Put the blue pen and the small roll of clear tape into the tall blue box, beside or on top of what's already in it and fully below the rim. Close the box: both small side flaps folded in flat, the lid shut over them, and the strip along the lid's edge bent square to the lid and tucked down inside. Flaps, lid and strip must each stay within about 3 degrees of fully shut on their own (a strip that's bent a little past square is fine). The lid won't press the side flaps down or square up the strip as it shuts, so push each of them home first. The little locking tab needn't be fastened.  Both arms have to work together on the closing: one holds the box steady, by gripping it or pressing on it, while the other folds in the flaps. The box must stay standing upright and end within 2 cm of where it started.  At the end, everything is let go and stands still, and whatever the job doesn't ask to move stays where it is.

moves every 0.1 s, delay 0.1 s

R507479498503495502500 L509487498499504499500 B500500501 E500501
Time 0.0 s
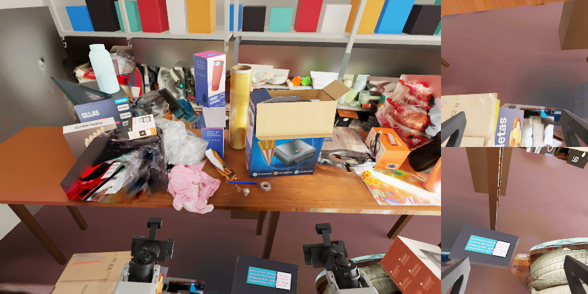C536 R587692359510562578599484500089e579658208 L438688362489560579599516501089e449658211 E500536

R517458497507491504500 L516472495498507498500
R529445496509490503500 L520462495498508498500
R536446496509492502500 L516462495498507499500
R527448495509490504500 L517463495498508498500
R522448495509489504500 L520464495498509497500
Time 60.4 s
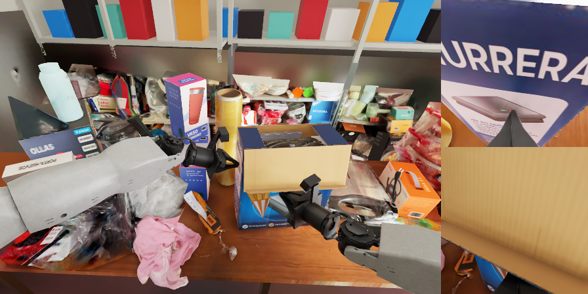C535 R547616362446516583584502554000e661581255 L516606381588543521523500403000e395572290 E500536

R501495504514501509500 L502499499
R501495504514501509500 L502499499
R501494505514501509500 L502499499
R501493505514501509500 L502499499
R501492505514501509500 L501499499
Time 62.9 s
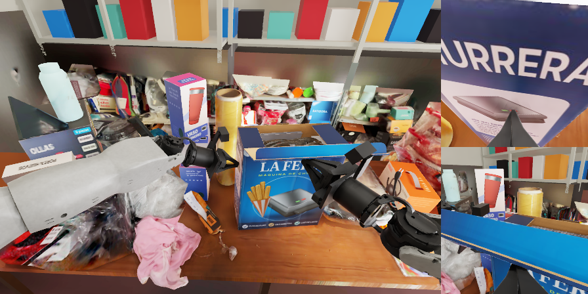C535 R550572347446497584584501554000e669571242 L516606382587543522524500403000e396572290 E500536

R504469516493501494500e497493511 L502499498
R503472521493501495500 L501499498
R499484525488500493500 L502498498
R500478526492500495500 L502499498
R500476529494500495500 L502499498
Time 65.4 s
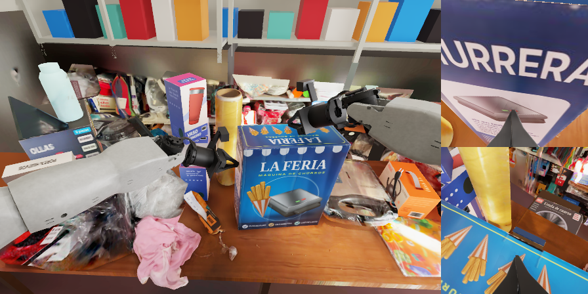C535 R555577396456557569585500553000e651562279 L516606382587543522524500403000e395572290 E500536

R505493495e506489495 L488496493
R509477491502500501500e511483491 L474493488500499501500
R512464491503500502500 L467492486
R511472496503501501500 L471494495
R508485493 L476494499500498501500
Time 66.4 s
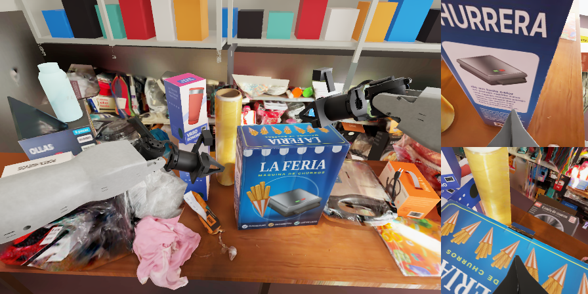C535 R561567389455554571585500553000e657555272 L504605375586545522525500403000e386570282 E500536

R505487496 L488493498e494500492
R504493495 L489494498e494500492
R506495495501500500500 L489496498
R505495495 L488502496499499502500
R504496497 L490499498
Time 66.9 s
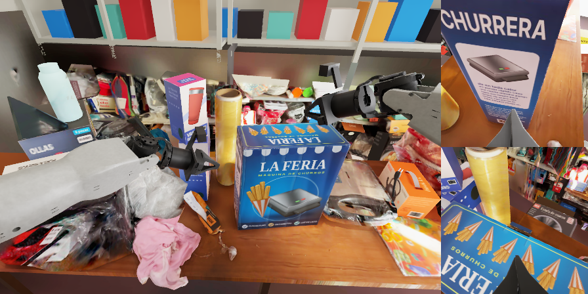C535 R562564387454553572584500554000e659553270 L501602375586545523526500403000e384569280 E500536

R502497499e502493497 L493497500
Re501493498 L495497501
R501497500 L495498501
R501496500 L496498500
L497498500
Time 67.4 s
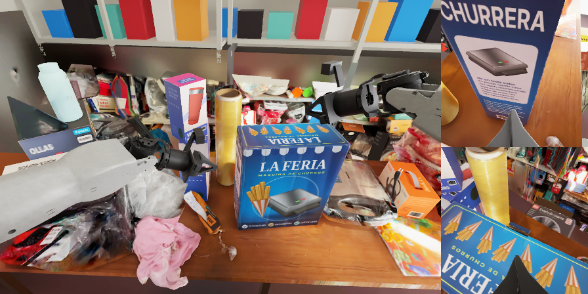C535 R563563387455552572585499553000e660552269 L499603374586546523526500404000e383569278 E500536

L498498500
L498498500
L498498501
L498499501
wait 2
R507497492500500500529 L495497491500500500529
R513495484500500500529 L491496482500500500529
R513496488500500500523 L491498487500500500523
R513496491500501500534 L491498490500499500535
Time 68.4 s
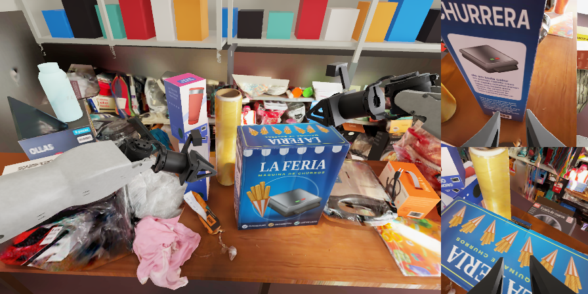C535 R565562383454552572584500554026e662551265 L497602370586546523526500403026e380568276 E500536

R511496490500501500531 L492498489500500500531
R509496488500500500518 L495498484500501499518
R508496493 L495499491
R507496495500500500531 L494500494499499500531
R506496494500500500531 L496499493499500500531
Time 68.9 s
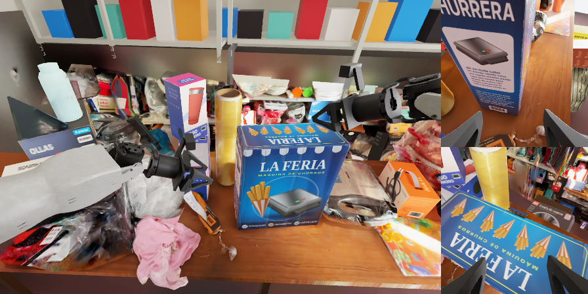C535 R569561379454552572584500554063e665551260 L494602366586546523526500403064e377567271 E500536

R506497494500500499518e504492492 L497498492500500499518
R507497494e505491491 L497498493
R506493495 L496499493
R505490495 L497498494
R504497496 L497498495
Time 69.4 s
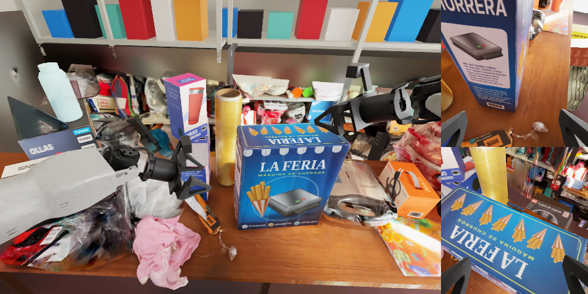C535 R572561376455553572584500554087e667549256 L492602362586546523526500403087e375567268 E500536

R503498498 L499498498
R501498499
R500498499
R500498500
hold
R500498500
R500498500
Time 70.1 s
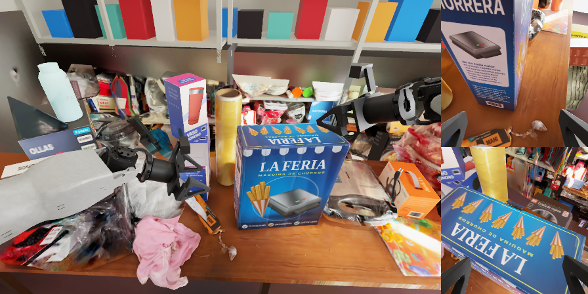C535 R573561375454553572584500554087e668549255 L492602362586546523526500403087e374567267 E500536

R500498500
R500498500
R500498500
R500498500
R500498500
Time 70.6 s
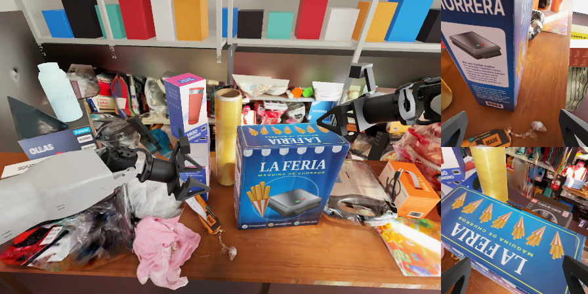C535 R573561375454553572584500554087e668549255 L492602362586546523526500404087e374567267 E500536

R500498500
R500498500
hold
hold
hold
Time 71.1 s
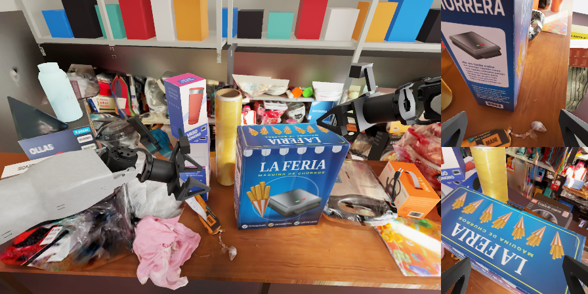C535 R573561375454552572584500554087e668549255 L492602362586546523526500404087e374567267 E500536

hold
hold
hold
hold
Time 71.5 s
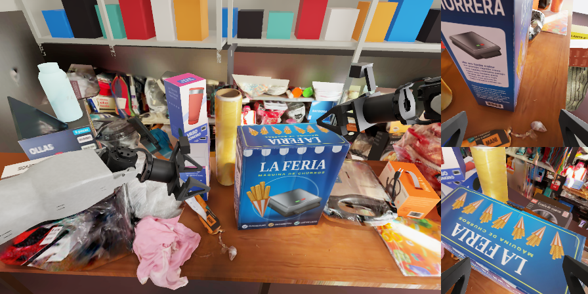C535 R573561375454552572584500554087e668549255 L492602362586546523526500404087e374567267 E500536

hold
hold
hold
hold
hold
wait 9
done
